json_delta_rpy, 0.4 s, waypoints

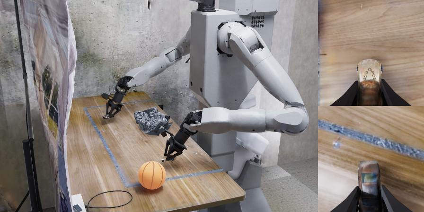R 534 -351 57, 54 20 -81, 34 -94 -1, 29. L 396 259 58, 58 -7 -81, -13 -99 -1, 29. Camera 957 1705 873, -32 -88 -34, -94 34 0

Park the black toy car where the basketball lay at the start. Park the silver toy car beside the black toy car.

{"right": {"position": {"x": -10.9, "y": 168.8, "z": 2.0}, "rotation": {"roll": -0.3, "pitch": -0.6, "yaw": 17.5}, "grip": 0.21}, "left": {"position": {"x": 74.5, "y": -115.6, "z": 1.5}, "rotation": {"roll": 0.0, "pitch": -0.5, "yaw": -26.6}, "grip": 0.20}}
